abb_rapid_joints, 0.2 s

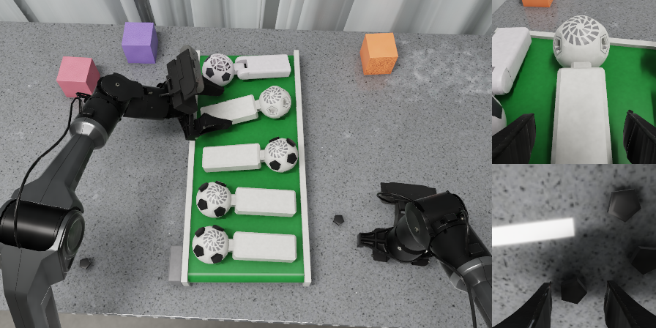R joints 14 79 -52 -1 66 24, 218 -244 20, 2 1 -100, -9 -100 -1, 38. L joints -10 122 -97 -64 60 96, 476 68 82, 21 -82 -53, -97 -23 -4, 68. Camera -1 0 850, 42 2 -91, 3 -100 -1
T_ROB_R: MoveAbsJ [14.2,78.6,-52.4,-1.2,66.3,24.5], vmax, fine, tool0;
T_ROB_R: g_MoveTo 38.1;
T_ROB_L: MoveAbsJ [-10.0,122.0,-96.6,-64.3,60.1,96.0], vmax, fine, tool0;
T_ROB_L: g_MoveTo 67.6;

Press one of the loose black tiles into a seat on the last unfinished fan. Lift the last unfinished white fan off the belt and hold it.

T_ROB_R: g_MoveTo 36.5;
T_ROB_L: MoveAbsJ [-10.3,123.7,-96.6,-64.2,60.0,96.2], vmax, fine, tool0;
